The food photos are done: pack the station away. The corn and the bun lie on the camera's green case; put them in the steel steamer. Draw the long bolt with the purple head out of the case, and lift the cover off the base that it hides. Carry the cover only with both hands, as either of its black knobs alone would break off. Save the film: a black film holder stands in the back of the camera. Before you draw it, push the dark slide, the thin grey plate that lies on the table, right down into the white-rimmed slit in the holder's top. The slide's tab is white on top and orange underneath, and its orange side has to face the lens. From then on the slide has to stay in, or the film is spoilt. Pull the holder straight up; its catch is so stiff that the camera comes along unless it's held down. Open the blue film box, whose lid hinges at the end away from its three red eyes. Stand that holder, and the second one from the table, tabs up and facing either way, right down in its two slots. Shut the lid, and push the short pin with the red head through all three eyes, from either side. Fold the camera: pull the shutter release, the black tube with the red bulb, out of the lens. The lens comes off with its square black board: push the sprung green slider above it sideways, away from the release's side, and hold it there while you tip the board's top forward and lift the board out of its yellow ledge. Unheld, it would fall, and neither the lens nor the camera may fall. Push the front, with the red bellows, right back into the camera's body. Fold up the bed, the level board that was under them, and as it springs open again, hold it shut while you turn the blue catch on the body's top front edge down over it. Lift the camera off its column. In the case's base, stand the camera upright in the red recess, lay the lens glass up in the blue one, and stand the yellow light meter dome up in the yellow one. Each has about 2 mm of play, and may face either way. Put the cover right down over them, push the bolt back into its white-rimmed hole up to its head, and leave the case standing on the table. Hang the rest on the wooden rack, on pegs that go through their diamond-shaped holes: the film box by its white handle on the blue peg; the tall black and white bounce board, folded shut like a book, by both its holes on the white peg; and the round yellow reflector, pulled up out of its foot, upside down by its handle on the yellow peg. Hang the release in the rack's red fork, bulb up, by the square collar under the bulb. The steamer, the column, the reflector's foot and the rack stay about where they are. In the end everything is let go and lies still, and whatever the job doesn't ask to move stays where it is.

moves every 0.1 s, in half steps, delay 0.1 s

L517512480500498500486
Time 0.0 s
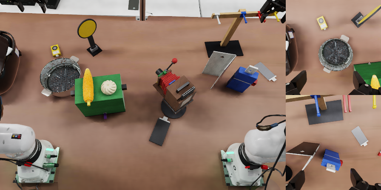C565 R648670415501600492600498495090e631606304 L382661423496600494600504497089e369604310

L535524457502498500486
L550534439502496498488
L560536422504494498500
L562534412506492498500
L559532410508492496500
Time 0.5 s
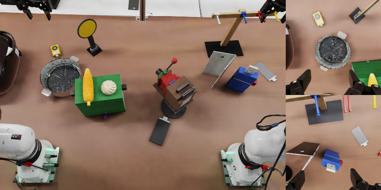C565 R648670415501600492600498495090e631606304 L388667417495600492600505498076e370603306

L557534410508492496500
L555536410508492496500
L556536412508492496500
L556536414508492496500
L556536414508492496500
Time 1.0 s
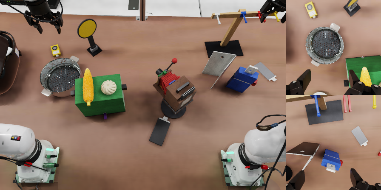C565 R648670415501600492600498495090e631606304 L399674404496600494600505501076e370602293

L556536416508492496500
L556536416508492496500
L556534416508492494500
L554534418508492494500
L554534418508492494500
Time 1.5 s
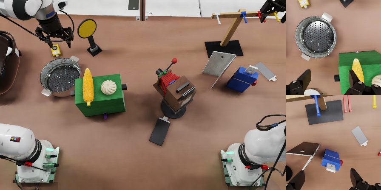C565 R648670415501600492600498495090e631606304 L410682390496600495600504504076e370602282

L554534418508492496500
L554534418508492496500
L554534420508490496500
L554534420508490496500
L552532423508492496500
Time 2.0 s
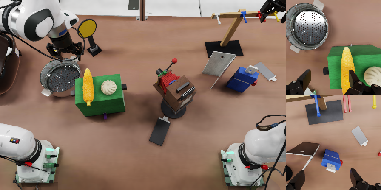C565 R648670415501600492600498495090e631606304 L421689377497600496600503507076e369603273

L550536425508492494500
L544538431508492494500
L536536439508492494500
L529530449508492496500
L519528463508494496500
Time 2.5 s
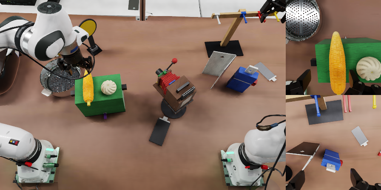C565 R648670415501600492600498495090e631606304 L430698365498600497600502510076e368604267

L513526476506494496500
L508524484506496496500
L506520488506496496500
L508516488504496494500
L510514488504496494500
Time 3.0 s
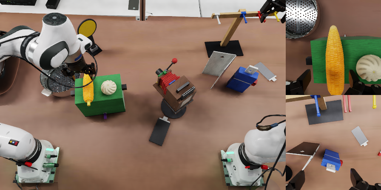C565 R648670415501600492600498495090e631606304 L431703361498600498599502510076e368604266

L510512488504496496500
L510514488504496496500
L510510490504496496500
L510506492504496496500
L510500494504496496500
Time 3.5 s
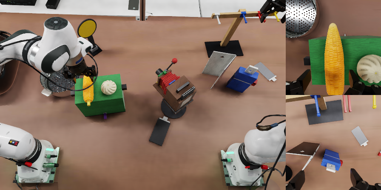C565 R648670415501600492600498495090e631606304 L432706361498600499599502511076e368604266

L510498494504496496500
L510498494504496496500
L508498494504496496500
L506498494
L502496494
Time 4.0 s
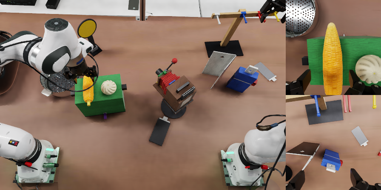C565 R648670415501600492600498495090e631606304 L433707360499600499599501512076e368605265

L498494496
L496494498
L496496498
hold
hold
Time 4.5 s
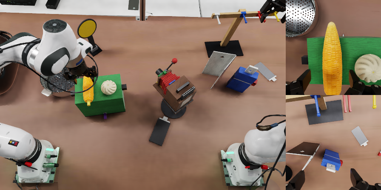C565 R648670415501600492600498495090e631606304 L433706360500600501599500513076e368605263

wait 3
L504518502
L504536502
L504552504498498498500
L506558504
L506550504
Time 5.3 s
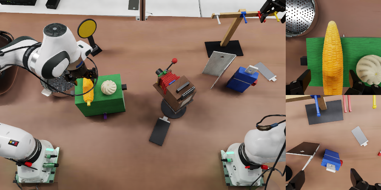C565 R648670415501600492600498495090e631606304 L432710359500600502599500513076e368605263

L508544506
L510538506
L510536506
L510534506
L510532506
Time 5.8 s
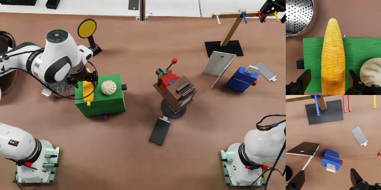C565 R648670415501600492600498495090e631606304 L432716359500600502599499514076e368605265

L510530506
L510530506
L510526506
L510522506
L510516506
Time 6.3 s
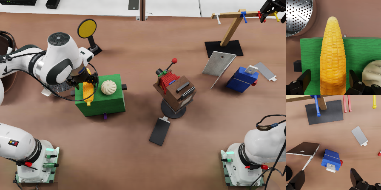C565 R648670415501600492600498495090e631606304 L432719359500600502599499514076e369604267

L510512506
L510512506
L510512506
L510510506
L508506506498500500460
L508500506498500500460
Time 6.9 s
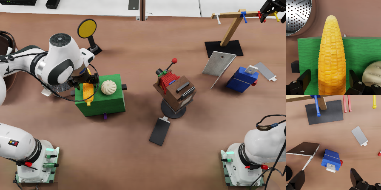C565 R648670415501600492600498495090e631606304 L432721359500600501599499514075e370604269

L506496506500500500460
L502494504500500500460
L498496502500500502460
L496496500500500502460
L494496500500500502460
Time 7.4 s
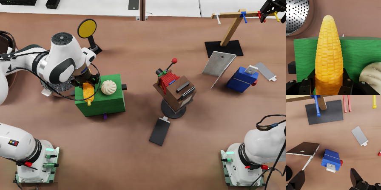C565 R648670415501600492600498495090e631606304 L434721360501600500599499514048e370603271

L494498498500500502460
L494498498
L494498498
L496498498
L496498498
L496498500
L496498500
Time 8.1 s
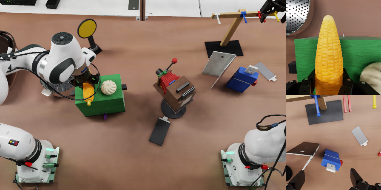C565 R648670415501600492600498495090e631606304 L434721360501600500599499514048e371603270

L496498500
L496498500
L496498500
L498498500
L498498500
L498498500
L496498502
L496498502
L496498502
L498498500
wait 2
L498466500
L498436500
L474430517500504500490
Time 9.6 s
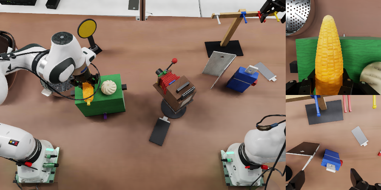C565 R648670415501600492600498495090e631606304 L433720360500600500599500514048e370603270

L451438535502506498490
L449462535500508498490
L439484542498510496490
L435496546498512498490
L429500552498512498490
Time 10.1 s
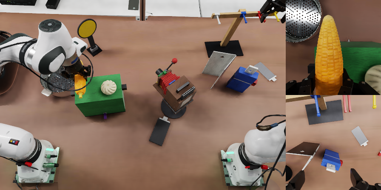C565 R648670415501600492600498495090e631606304 L425710366499600501599501513048e368605265

L447502538496510498490
L447504538496510496490
L443506544496512496490
L435506552496512496490
L451508541496510496490
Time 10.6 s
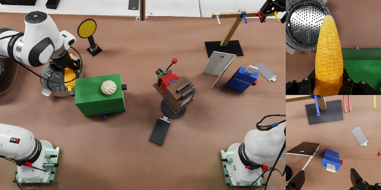C565 R648670415501600492600498495090e631606304 L412708373499600502599501511048e368604266

L451512545496510496490
L449516551496510498490
L440518562496512498490
L455520553494510496490
L454526557494510496490
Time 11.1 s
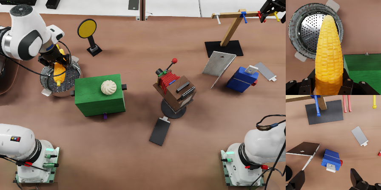C565 R648670415501600492600498495090e631606304 L400707380498600502600501509048e368604268

L450530561496512496490
L440534570496512496490
L456532559496510496490
L458546559496510496490
L460560559498512496490
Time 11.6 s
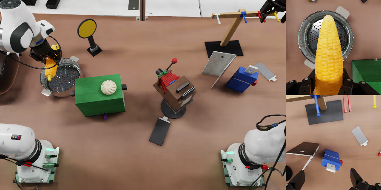C565 R648670415501600492600498495090e631606304 L388709388499600501600501507048e368602275

L452574563498512496490
L458592555498512498490
L467606549498510498490
L477616541498510498490
L489596528498510498490
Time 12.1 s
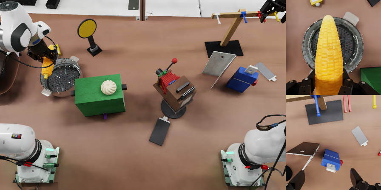C565 R648670415501600492600498495090e631606304 L380719395499600501600501504048e368601286

L489600520498510498490
L487602518498510498490
L483612519500510498490
L484596512500508498490
L486602510498508498490
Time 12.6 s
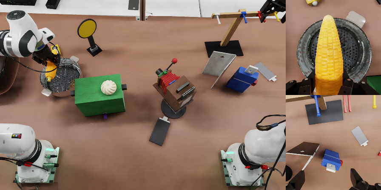C565 R648670415501600492600498495090e631606304 L378733399499600500600501502048e368602298

L488606508498508498490
L490604508500508498490
L490614504500506498490
L492614502500506498490
L492602500500506500490
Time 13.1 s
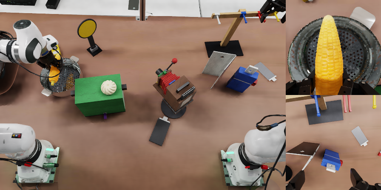C565 R648670415501600492600498495090e631606304 L377747400500600500600500501048e368604310

L492592498500506500490
L494582498
L494572498
L494564498
L492552498
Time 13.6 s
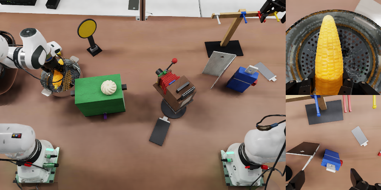C565 R648670415501600492600498495090e631606304 L377759401500600500600500500048e368607319

L492548498
L492546498
L494548498
L494550498
L494550498
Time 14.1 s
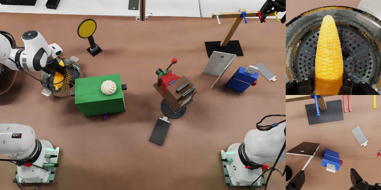C565 R648670415501600492600498495090e631606304 L377762401500600500600500500048e368609322

L494550498
L494542498
L494538500
L494532500
L494530500
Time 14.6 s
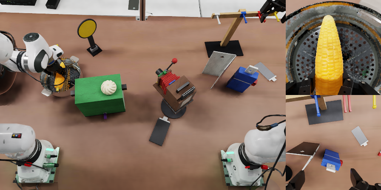C565 R648670415501600492600498495090e631606304 L377765400500600500600500500048e368610325

L494530500
L494530500
L494528500
L498520500
L500510500
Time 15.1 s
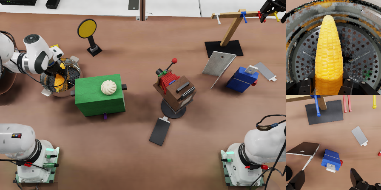C565 R648670415501600492600498495090e631606304 L376768400500600500600500500048e368611327

hold
L504494502
L504494502
L504494502
L502494500
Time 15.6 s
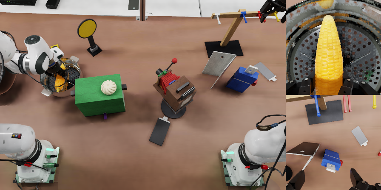C565 R648670415501600492600498495090e631606304 L376770400500600500600500499048e368612329

L500496498
L498496498
L498496498
L498496498498500500516
L498496498498500500516
L498496498498500500516
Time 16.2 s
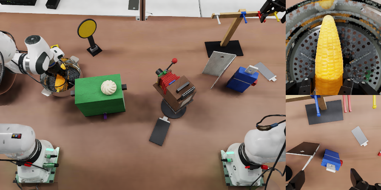C565 R648670415501600492600498495090e631606304 L376770401500600500600500498051e368612329

L500496498498500500510
L500498494
L502498494
L502498494
L502498496
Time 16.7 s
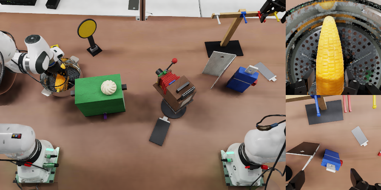C565 R648670415501600492600498495090e631606304 L376769401500600500600500498064e368612328

hold
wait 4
L500468498
L500440498
L500414498
L500400500
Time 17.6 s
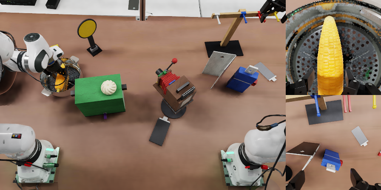C565 R648670415501600492600498495090e631606304 L376765400500600499600500498064e368610325

L502396498
L504398496
L510396492502502496526
L514392490502504496526
L526378487504510494524
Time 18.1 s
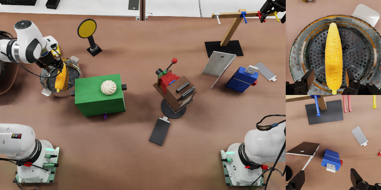C565 R648670415501600492600498495090e631606304 L375746400498600499600501497071e368604309

L534364485504516492512
L542356485506520492500
L544350483506522492500
L557358476506524490500
L571368470506528490500
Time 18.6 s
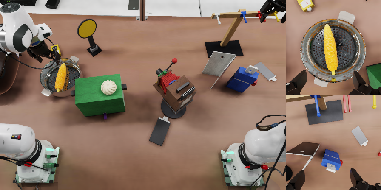C565 R648670415501600492600498495090e631606304 L379719397500600501599500485089e367601289

L583404466506528490500
L589436463506526492500
L591460463504526492500
L567482476502518492500
L567492474502518492500
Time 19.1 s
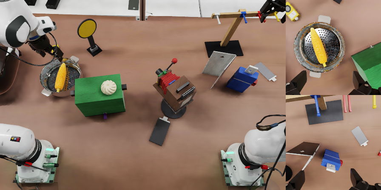C565 R648670415501600492600498495090e631606304 L393702390503600503594498467089e366602274

L571496470504518492500
L583496460504520492500
L567498466504516494500
L569498464504516494500
L573500462504516492500
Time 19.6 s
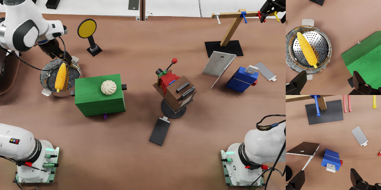C565 R648670415501600492600498495090e631606304 L406700384505600504589497455089e365603271

L583502456506518492500
L565504466504514492500
L567504466506516492500
L573506468506516492500
L585506464508520492500
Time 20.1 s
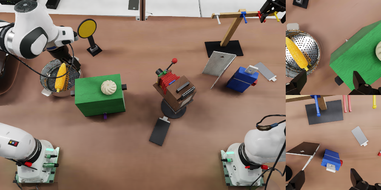C565 R648670415501600492600498495090e631606304 L418699376507600504583496445089e363604267

L569506474508514492500
L571508474508516492500
L575508472508518490500
L585510466510520490500
L569508474508516490500
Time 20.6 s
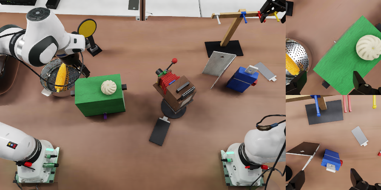C565 R648670415501600492600498495090e631606304 L431700369509599505575496434089e362604266

L571508472508518492500
L575508472508522490500
L583508470510526490500
L585510470510532490500
L579512474510534490500
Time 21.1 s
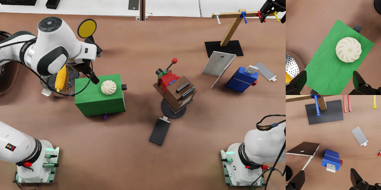C565 R648670415501600492600498495090e631606304 L444700362512599508564498423089e361604266

L568512482508530490500
L552524495506520492500
L540534503504512492500
L534542507502506492500
L530544509500504492500
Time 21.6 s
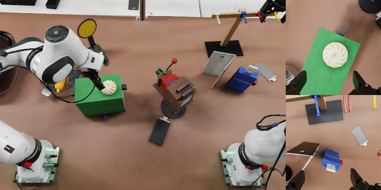C565 R648670415501600492600498495090e631606304 L451701357515598511551502414089e360604266

L530540509498502494500
L532538509498502494500
L532534509498502494500
L532534509498502494500
L530532509498500492500
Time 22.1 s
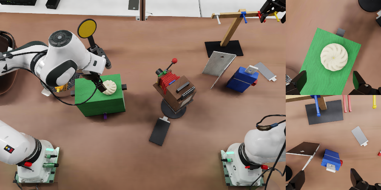C565 R648670415501600492600498495090e631606304 L453705357515598511549502413089e362604268

L528526509498500492500
L524522507498500492500
L524518507498500494500
L524516507498500494500
L524516507498498494500
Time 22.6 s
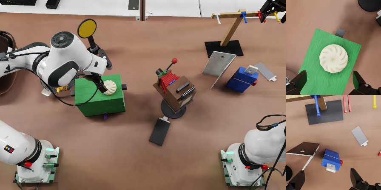C565 R648670415501600492600498495090e631606304 L453707358516598511548502412089e363603269

L524516507498498494500
L520514505
L514510506
L508504504
L504498504
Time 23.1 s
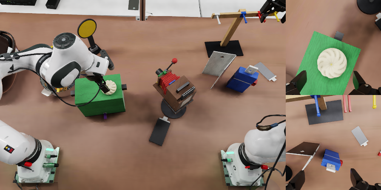C565 R648670415501600492600498495090e631606304 L456709358518598510549500413089e364603272

L502494502
L500492502
L500492502
L498494500
L496496500
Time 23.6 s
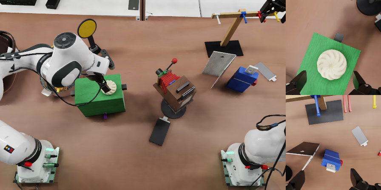C565 R648670415501600492600498495090e631606304 L457709359519598510549500413089e364603272

L496498498
L496500498
L496500498
L494500498
L494500498
L496500500
L496498500
hold
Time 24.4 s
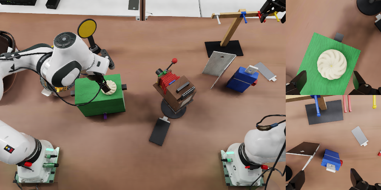C565 R648670415501600492600498495090e631606304 L456709359518598510549500413089e365603272

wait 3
L504514500
L508532502
L510548504
L512560506
L512558508
L514556510
L514548510
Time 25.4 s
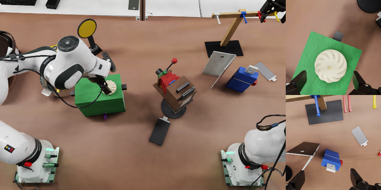C565 R648670415501600492600498495090e631606304 L457714358517598510548500412089e367602274

L512544510
L510540508
L508538508
L508538506
L508538506
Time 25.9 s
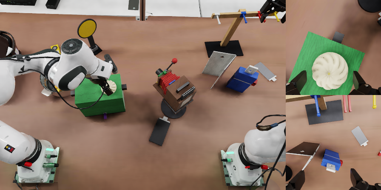C565 R648670415501600492600498495090e631606304 L458719359518598509548500412089e369602278

L508534506
L506530506
L506524506
L504520506
L504518506
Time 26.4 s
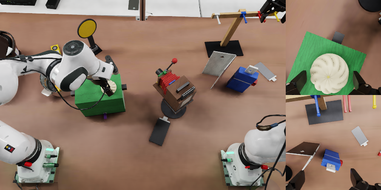C565 R648670415501600492600498495090e631606304 L459721359518598509548499412089e370602280

L504518504
L502518504
L502514502502500500460
L502508500502500500460
L500502500502500500460
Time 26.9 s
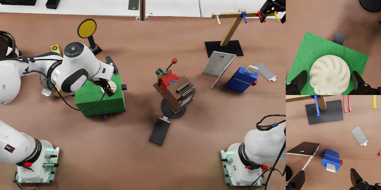C565 R648670415501600492600498495090e631606304 L459723360519598510548500412080e371602281

L500498498502500500460
L498498498500500500460
L498498498500500502460
L498498498500500502460
hold
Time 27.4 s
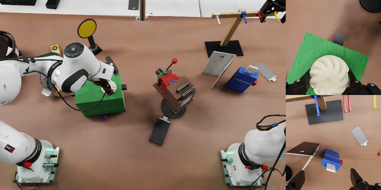C565 R648670415501600492600498495090e631606304 L459723360519598510548500413068e371602282

hold
hold
hold
hold
hold
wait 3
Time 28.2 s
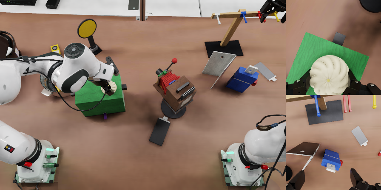C565 R648670415501600492600498495090e631606304 L459723360518598510548500412068e371602282

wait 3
R492508496500486502500 L500468500
R484516492500472502500 L500436500
R482518493502472502500 L502434500
R478522491502468502500 L476438517504510498490
R478522487502464502500 L451452529504520498490
